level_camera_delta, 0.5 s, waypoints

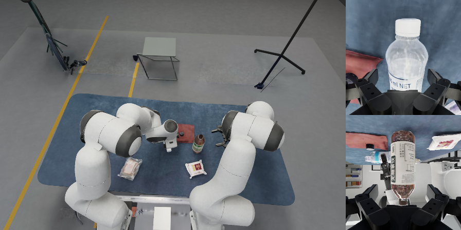R 285 1023 518, -96 25 -15, 15 0 -99, 85. L -6 1132 561, -5 97 25, -98 0 -22, 85. Camera 1162, 2 83 56, 100 -3 0

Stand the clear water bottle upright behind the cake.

R500500500500500500499 L502503502499499499500
